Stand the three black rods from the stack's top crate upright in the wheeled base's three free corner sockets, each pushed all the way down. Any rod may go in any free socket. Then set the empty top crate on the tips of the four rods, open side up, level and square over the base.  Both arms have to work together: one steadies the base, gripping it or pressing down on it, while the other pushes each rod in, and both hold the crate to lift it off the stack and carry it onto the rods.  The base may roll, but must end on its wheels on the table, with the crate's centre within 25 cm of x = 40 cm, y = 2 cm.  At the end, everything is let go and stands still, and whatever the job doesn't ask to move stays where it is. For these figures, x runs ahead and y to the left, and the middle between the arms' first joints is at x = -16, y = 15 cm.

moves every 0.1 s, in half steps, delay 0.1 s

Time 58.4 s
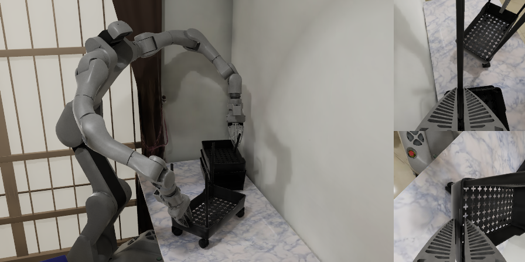C520 R490745621528586542549450571018e401637607 L552699726502589455400502498010e497566799

L504492351444494497490e508580502
L493520371447484498490
L490532378447476498490
L489534379446472496490
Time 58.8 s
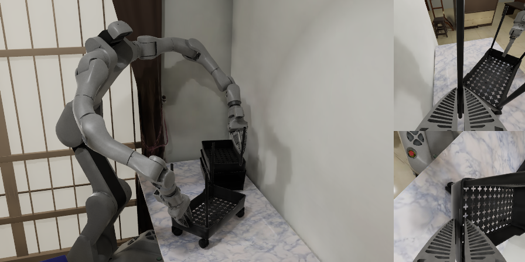C520 R490745621528586542549450571018e401637607 L555697696513564424401504487010e498582797

L487538383446472496490
L482548408458478500490e494632453
L481558430471482501490e485622450
L481568469487490502490
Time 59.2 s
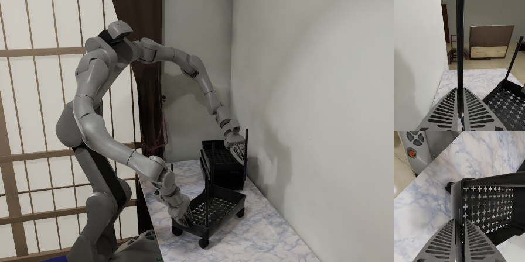C520 R490745621528586542549450571018e401637607 L556702677529538412405501469010e499602789

L481560486494496502490
L497530495
L496516498
hold
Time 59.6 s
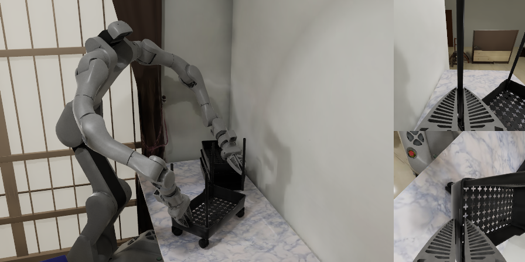C520 R490745621528586542549450571018e401637607 L553710675530536412405500468010e497612784

hold
L503498498
L503498498
hold
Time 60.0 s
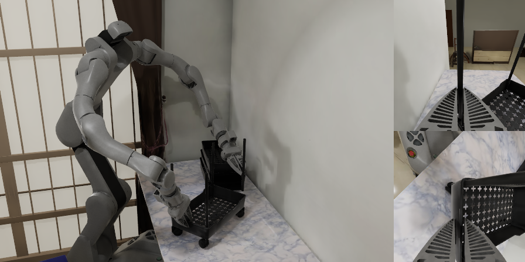C520 R490745621528586542549450571018e401637607 L554710675530536412405500468010e497613784

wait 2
L502502499
L504504499
L506512498
L507518495
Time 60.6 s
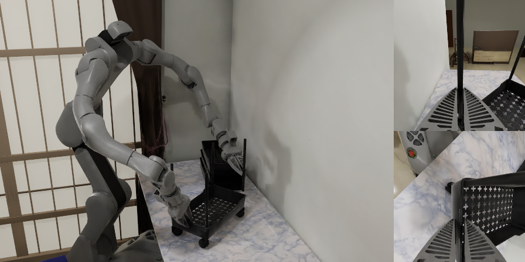C520 R490745621528586542549450571018e401637607 L555711675530535412405500467010e497614783

L501516497
L499510498
L500504500
hold
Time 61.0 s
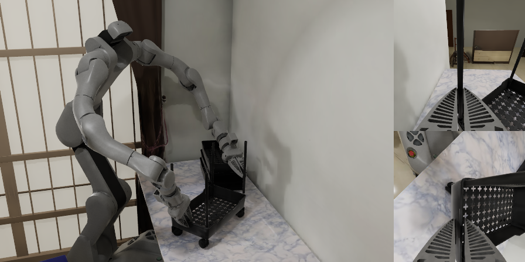C520 R490745621528586542549450571018e401637607 L555713675530536412405500467010e496615781

hold
hold
L500504500499500503490
L500508500
L498512501
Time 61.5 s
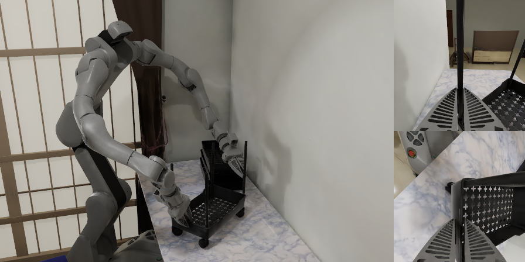C520 R490745621528586542549450571018e401637607 L555714675530536411405499467010e496616780

L497512499
L499510498
L500510500
L498512501
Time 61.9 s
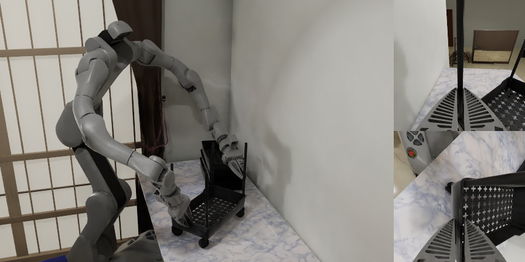C520 R490745621528586542549450571018e401637607 L555716675530536412405498467010e496618779

L498512501
L499512498
L499514498
L498510501
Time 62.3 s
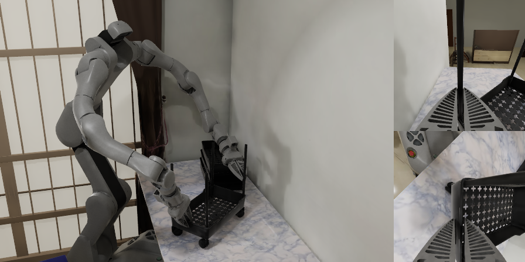C520 R490745621528586542549450571018e401637607 L555718675530536412405499467010e495619778

L498510501
L500510500
L499510498
L499510498
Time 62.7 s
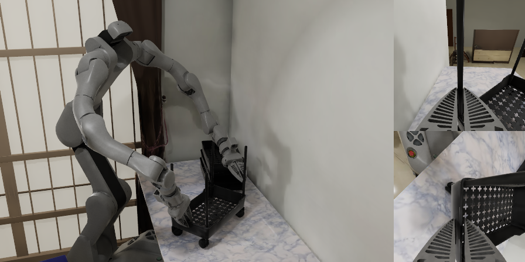C520 R490745621528586542549450571018e401637607 L555720675530536412405499467010e494621776

L498510501
L498510501
L500508500
L499508498
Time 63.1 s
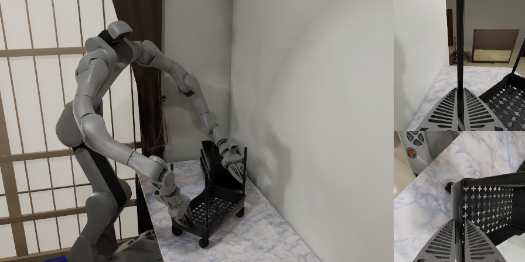C520 R490745621528586542549450571018e401637607 L555721675530536412405498467010e493623775

L499508498
L498508501
L498508501
L500508500
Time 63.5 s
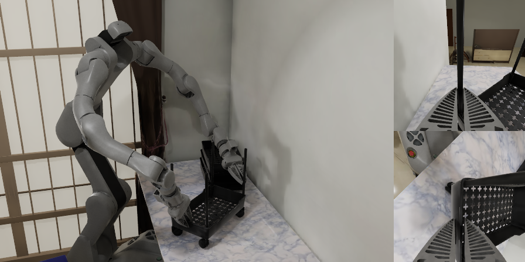C520 R490745621528586542549450571018e401637607 L555723675530536411405499467010e493624773

L500508500
L498510501
L497512502
L500500500
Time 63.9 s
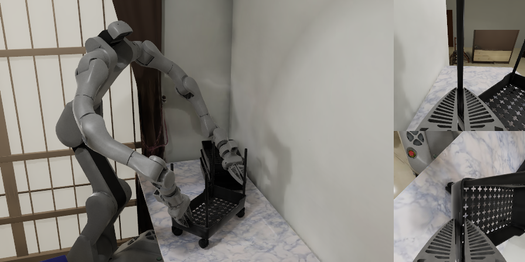C520 R490745621528586542549450571018e401637607 L555723674530535411405499467010e492625772

L500500500500500500490
hold
hold
hold
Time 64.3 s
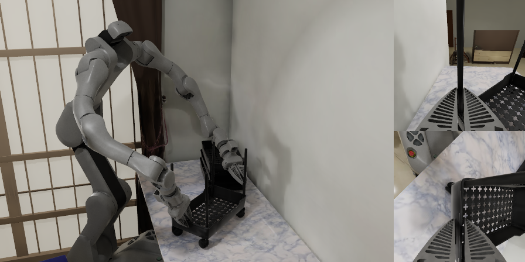C520 R490745621528586542549450571018e401637607 L555723674530535411405499467010e492625772

hold
L493500500502500496490
L487500502506500491490
L488500501504502492490
L496498501
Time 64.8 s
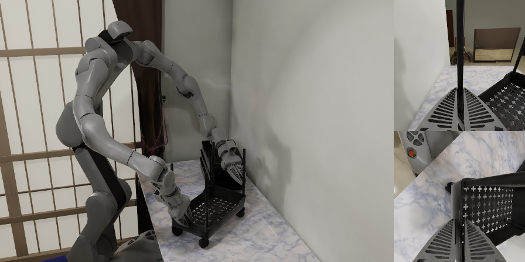C520 R490745621528586542549450571018e401637607 L554723674532535412406502467010e493624773

L497500499500502500530
L497500499500500500530
L500500500500500500524
L500500500500500500505
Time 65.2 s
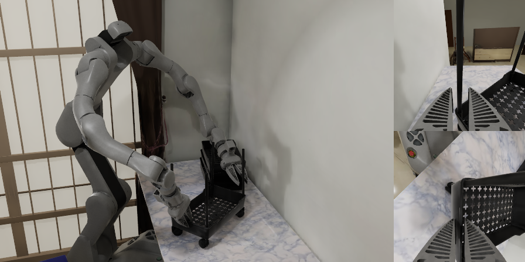C520 R490745621528586542549450571018e401637607 L554723674531535412406503467038e493624774

hold
hold
hold
R500500500500498500518 L498498504
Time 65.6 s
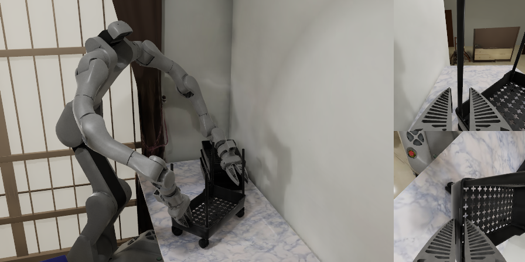C520 R490745621528586542549450571018e401637607 L554723674531535412406503467039e493624774

R500500500500498500518 L496498508
R500494500500500500512 L494488526
R499490498 L490480541
R493472490 L491478550508506504500
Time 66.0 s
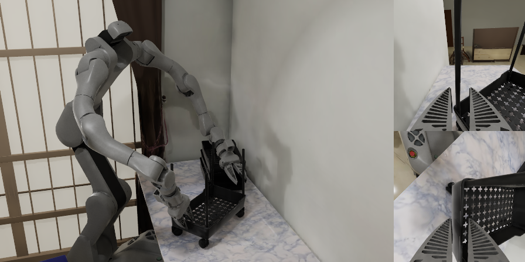C520 R490745621528587542548450572034e401636606 L551722677531535412405502468039e493622777

R486458480e477472470 L494482551517512510500
R486438480e469462463 L508486543530524518500
R494420480501500497500 L516492533538532523500
R515390507508502494500 L524488532542530525500
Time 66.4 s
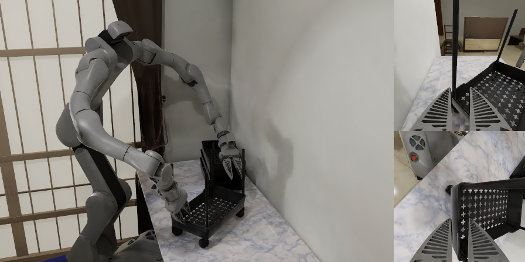C520 R488735619528586543549449571035e396632601 L548721686514551415402496481039e498609784

R518378533513504494500 L518492533544530525500
R530364550516504491500 L498488564550524519500
R533360558518504490500 L480486594554518511500e517410510
R538358559518506490500 L461478627556512507500e503402549
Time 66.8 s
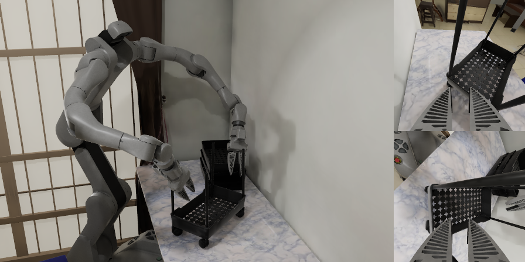C520 R493709628534579551548439563035e391624596 L546721697489577437402483497039e505593778

R538358559517506493500 L453478647558506503500
R535376568521508495500 L446478657559504501500
R535388575525512497500 L450472652558506499500
R517436598533520509500e477514509 L450474652558506499500
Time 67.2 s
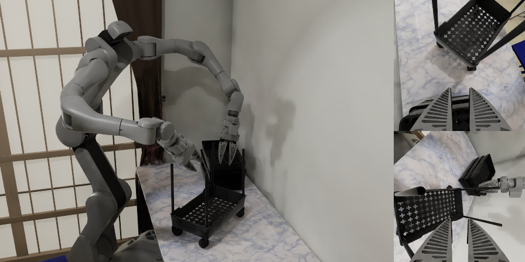C520 R500682642540569561548428550035e388619593 L534720727482595474402480495039e504577785

R502474615540526519500e466534521 L450474652558506499500e497466502
R485512640547530529500 L449478650556506500500e499482498
R484518642551532531500 L441484650553506500500
R487514643552532530500 L446490640541504496500
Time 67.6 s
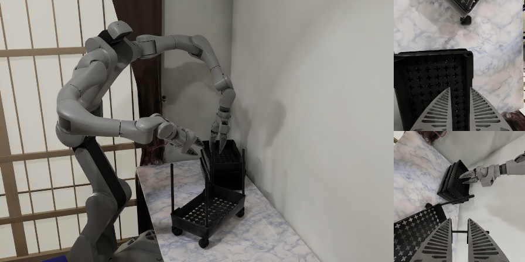C520 R502675669546553572567426512035e381625597 L521716762481596519402483492039e503570787

R484516642549530529500 L459492626529502492500
R487512643549532529500e456572567 L464498623519498492500
R488510644552532530500e453580584 L465500617513498491500
R488510644554534528500 L470500601510496490500
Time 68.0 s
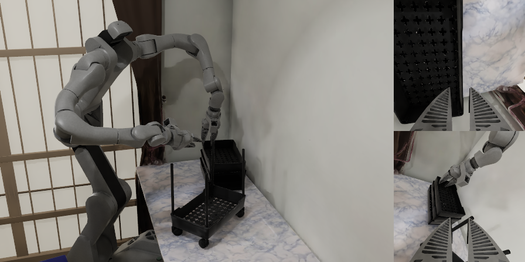C520 R500678693552539576577441477035e374634606 L513716784486593533401488491039e501569793

R492510642551534528500 L476498588509496492500
R510520620543538526500 L486498556505498494500
R530530599536542524500 L495498528e495486506
R560550568524548520500 L504498509e505482489
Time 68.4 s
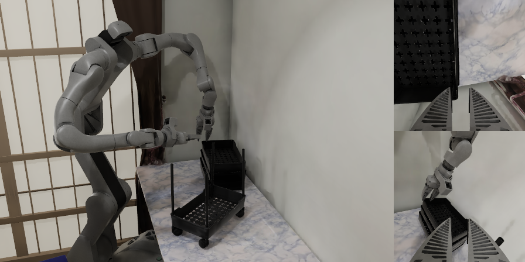C520 R501681719565526571575469442035e366647626 L507717800489592538401493489039e496570802

R578568546515552519500 L514494495
R589574533511554519500 L512496496
R589576533511554519500e528524666
R589574533511554519500e542508673 Le509488484
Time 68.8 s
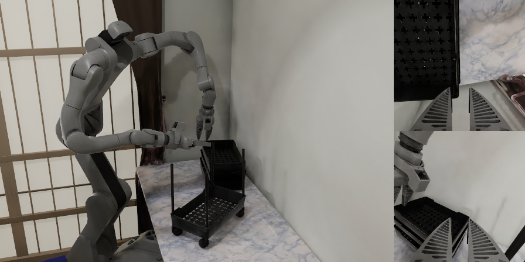C520 R516695727583530547552484416035e367655653 L508716800490592538401494489039e496567801

R587576537511554519500 Le509486482
R578564536510548518500 L511496495
R572550533507542514500
R550524523506526508500
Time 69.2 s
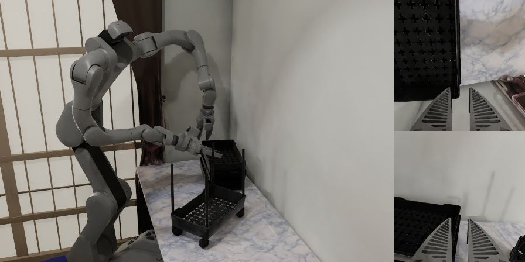C520 R533713732590541514517495402035e379654684 L509716800490592537401494489039e497566799

R531506517504512502500 L498500504
R517500500500506500500 L497500502e507492485
R508500497 Le507492485
R505498494 L508500497
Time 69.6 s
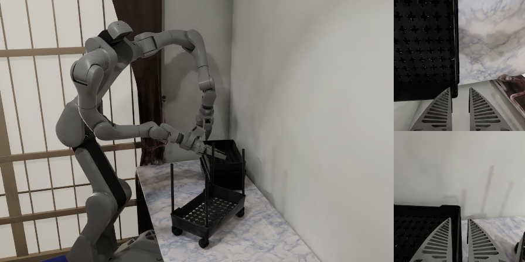C520 R537714735590542510512497401035e385651692 L508716800490592538401494489039e497565798

R503500493 L500500500
R503500493
R504500495
R504500495
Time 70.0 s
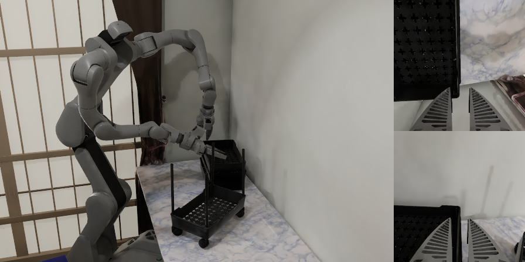C520 R537714735590542510512497401035e385651692 L509716800490592538401494489039e498565798

hold
hold
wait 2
R502502499 L501504502
R503504501 L501506502
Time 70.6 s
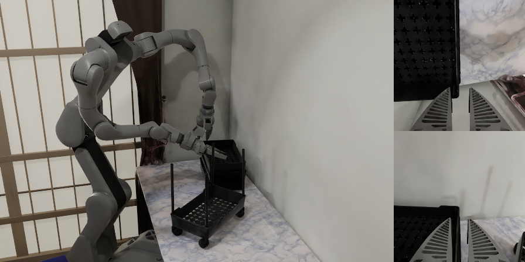C520 R537714734590542509512496401035e386651692 L509716800490592538401494489039e498565798

R511514505 L501520504
R519524506 L501534504
R522532507503500501500e541504489 L499544503
R522534507e544504486 L496548505
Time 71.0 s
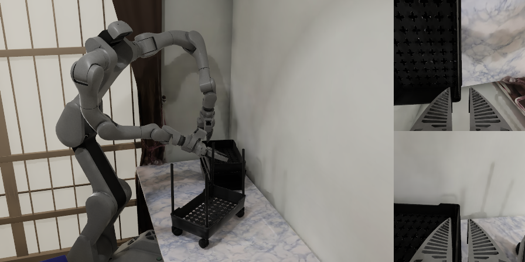C520 R539719735590542509512497401035e389651692 L510720801491592538401494489039e499568796

R518534505 L496548505
R508534504 L495546503e516532474
R503530508 L494540502e513526474
R502528506 L497534502
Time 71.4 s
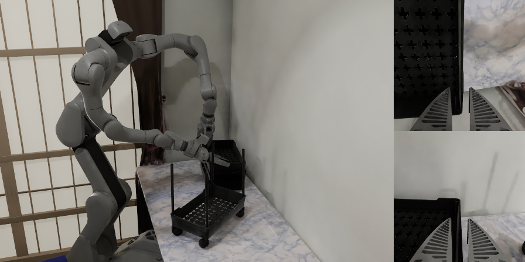C520 R542727735590542509512497401035e397651691 L510730801490592537401494489039e501574792

R502516503e518502490 L497522502
R501506502e513506486 L497512499
R504500499499498498464 L497506499502500499461
R500500500500500500464 L500502500502500499461
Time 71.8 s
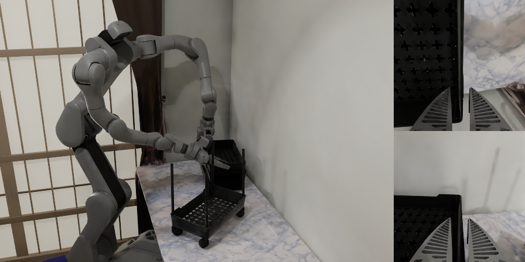C520 R542729735590542509512497401026e399651690 L509733801490592538401494489029e502576791

R498500504502500499483 L498500504500500500480
R497500507502500499490 L498500501500500500491
R496500505500500500490 L498500501500500500491
R498500504500498500490 L498500501501500502491
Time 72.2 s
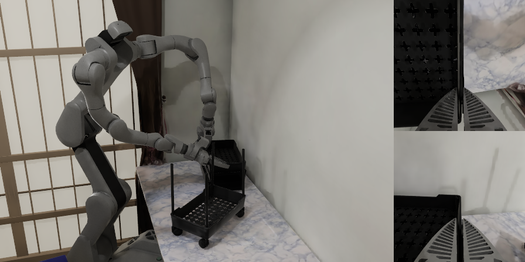C520 R542729735590542509511497401010e400651690 L509733801491592538401495489009e502577790

R498500504
R498500504
R498500504
R498500504
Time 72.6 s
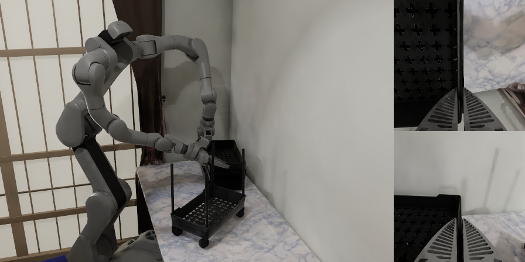C520 R542729735590542510512497401010e399651689 L509733801491592538401494489009e502576790

R498500504
R499500506
R498500504
R498500504
R498498504 L498498501
R498496504 L498496501
R499482503 L498484501
R499470503 L500472500
R497448499 L501448497
R495430493500502500490 L502430492
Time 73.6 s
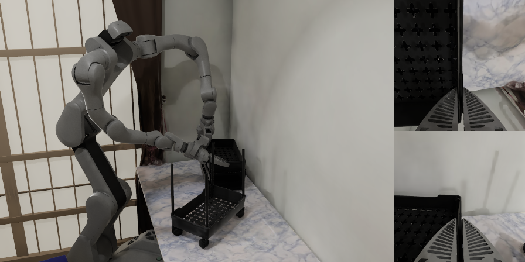C520 R542724735590542510512497401010e396652687 L509728801490592538401494489009e501572792

R493410483500504500490e463516472 L504412485499502498491
R490400478501504497490e465514471 L505402479499504498491
R489394471501504497490 L507394475499506498491
R487394468500506500490 L508390473501506497491
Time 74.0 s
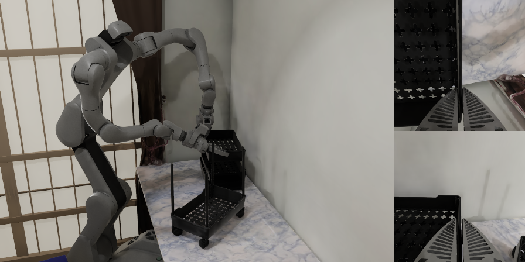C520 R540708732590542508510497401010e390654684 L508713798490592538401493491009e498561795

R487394463500506500490 L510390469501506497491
R485394461502506499490 L509392467499506498491
R482398457502508499490 L508394463499506498491
R483400451500510500490 L510394459499508496491
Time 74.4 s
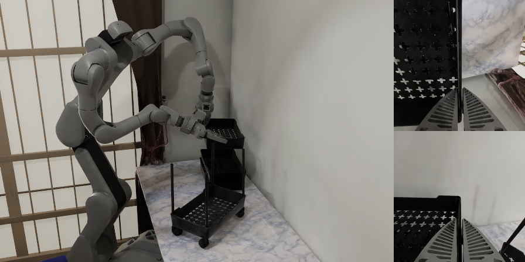C520 R537687725590542505506498400010e385655683 L507692793491592539400493495009e493546796

R480402446500510500490 L510398454499510496491
R477404443500510500490 L507400451499510498491e465412461
R474416435500510500490 L507410447499510498491e468416447
R474424431502512499490 L511418442501512497491
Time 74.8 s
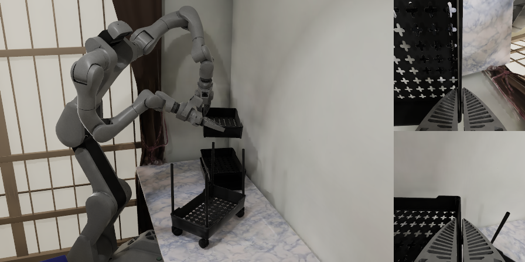C520 R532666714591542498499497400010e382654685 L507671782494592539400493501009e487531790

R467446418500514500490 L510442430501516497491
R461468413500516500490 L505462426501516497491
R455490407500516500490 L500484420502518499491e503474417
R452504402500518500490 L498498413501518502491e505478399
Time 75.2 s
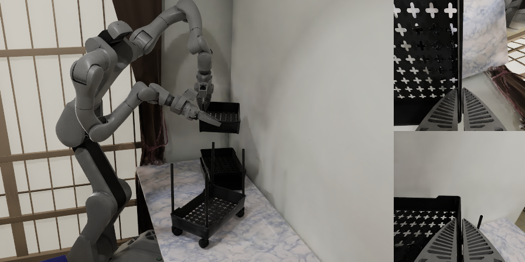C520 R527658698590541490490498401010e379653686 L508662769499592539401495510009e485523781

R450506396498518501490e442494494 L504502404500520500491
R450506396499518503490e444490497 L504504404500520500491
R449510402501518502490 L501506407503520501491
R450508401501518502490 L501506407503518501491e484494397
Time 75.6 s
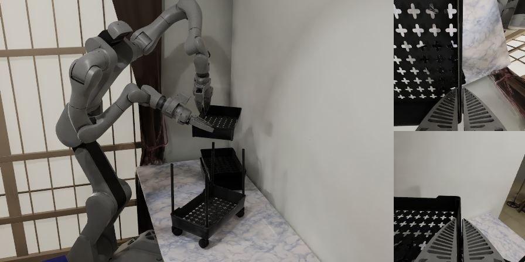C520 R517658677588542478477497403010e369652684 L508662750504592539403494523009e485521763

R452506402500518500490 L500504405502518499491e473492395
R452502402500518500490 L503502403500520500491
R452504402500518500490 L503502403500520500491
R453506404501518502490 L502504401500520500491
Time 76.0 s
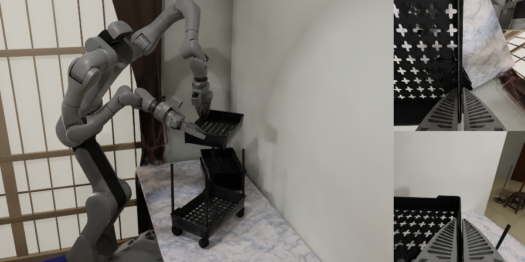C520 R508658657585542467465497406010e360651682 L508662731508592538406494535009e482521745

R454504405500518500490 L505504402502518499491e465512415
R454504405500518500490 L504504400502518499491e461516415
R457506413500518500490e474482515 L504504404502518499491
R460508418500516500490e479482519 L505508409502518499491
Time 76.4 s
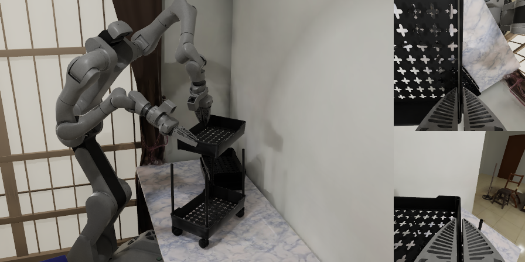C520 R499659638580542457454497411010e354648682 L508663711513592537411494546009e476524730

R466512431500512500490 L502512423500514500491
R472514439500512500490 L501516431500512500491
R479512456501508502490 L500514451500510500491
R484512467502506499490 L499512464500506500491
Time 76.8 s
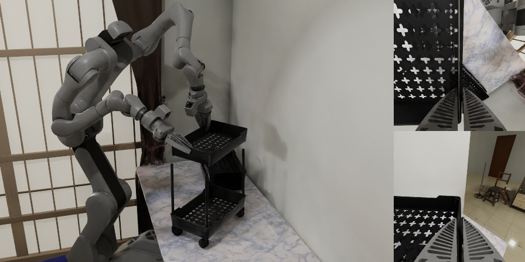C520 R493661625576542450446497416010e350645684 L509665697516592536416494553009e473529720

R492506481 L501508480
R496504491 L502504489e512512499
R499502496 L501502494e512506504
hold
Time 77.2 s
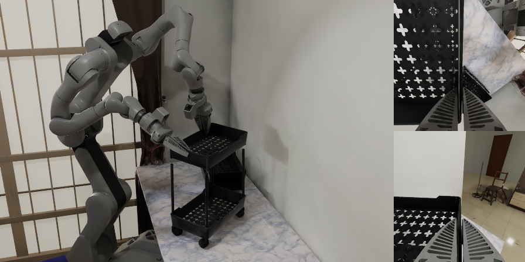C520 R491663621575542449445497417010e349645685 L509667693517592535417494555009e473531717

hold
hold
hold
R501500497499500498490 L502502499498502497491
R499502496498502497490 L502506496
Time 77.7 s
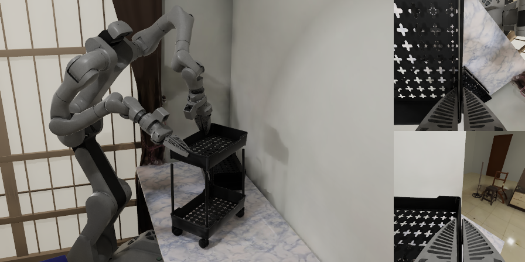C520 R492662621575541449445498417010e348644685 L509667692518592535417495556009e473532717

R498504497495502496490 L501510497497502495491
R497504495495502496490 L499512496497502495491
R496506498495500496490 L498512497497500495491
R498508497 L498510497
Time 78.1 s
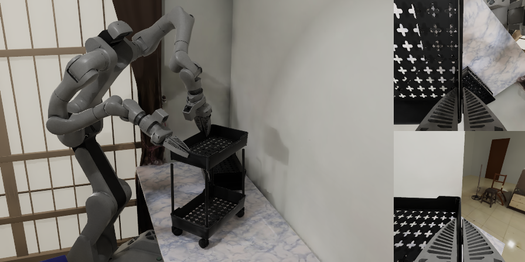C520 R492663621576538447444498417010e346643684 L510668692521592533417499556009e474532718

R499510498 L497510499
R499510498 L497510499
R499512498 L497510499
R499510498 L497510499
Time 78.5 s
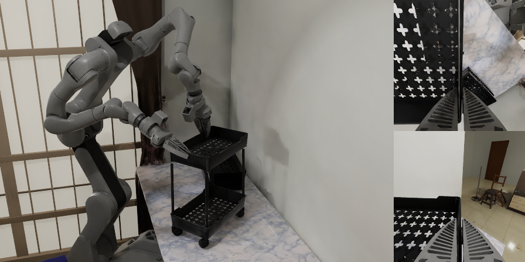C520 R492665621576537447444497417010e344642683 L510670691522592532417500556009e475533718

R497508499 L497508499
R497508499 L497508499
R499508498 L498506501
R500508500 L500506500
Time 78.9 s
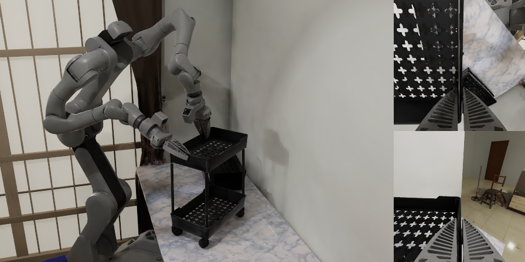C520 R491666620576537447444497417010e344642683 L509671691522592532417500556009e475534717

R500508500 L498506501
R500508500 L498508501
R500508500 L498508501e493500493
R498508501 L498506501e491498494
